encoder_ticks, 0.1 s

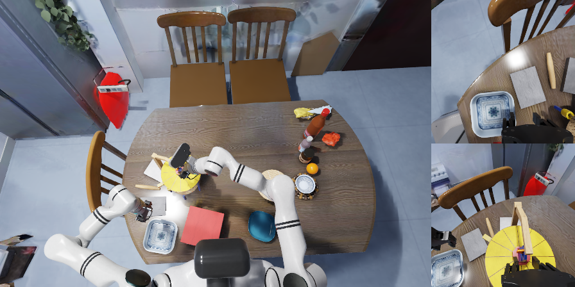R joints 98 93 -135 -56 91 61 3, 429 129 268, 25 44 -86, 86 -50 0, 32. L joints -34 -62 112 107 100 94 62, 270 295 170, 0 0 -100, 94 -33 0, 42. Camera 71 -10 1302, 42 -1 -91, -5 -100 -2
3162,3101,511,1412,3089,2744,2081,32,1664,1343,3324,3261,3182,3117,2757,42

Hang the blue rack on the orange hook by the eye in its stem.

3179,3036,565,1371,3102,2825,2095,32,1664,1343,3324,3261,3182,3117,2757,42
